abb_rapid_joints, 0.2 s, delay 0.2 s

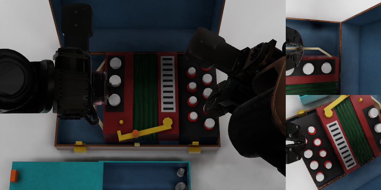R joints -35 -28 48 -111 39 79 84, 442 -115 79, 13 28 -95, 92 -40 1, 0. L joints -80 42 -100 -104 137 15 67, 463 117 73, 31 1 -95, 3 -100 0, 5. Camera 159 0 861, 36 2 -93, 3 -100 -1
T_ROB_R: MoveAbsJ [-34.6,-27.7,47.8,-110.6,39.0,78.5,83.8], vmax, fine, tool0;
T_ROB_R: g_MoveTo 0.0;
T_ROB_L: MoveAbsJ [-79.5,42.0,-100.4,-104.4,137.5,15.2,66.8], vmax, fine, tool0;
T_ROB_L: g_MoveTo 5.0;

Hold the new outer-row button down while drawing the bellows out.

T_ROB_R: MoveAbsJ [-34.5,-27.7,47.9,-110.4,38.9,78.4,83.9], vmax, fine, tool0;
T_ROB_L: MoveAbsJ [-79.6,43.3,-100.4,-105.2,137.2,15.6,66.5], vmax, fine, tool0;
T_ROB_L: g_MoveTo 0.0;
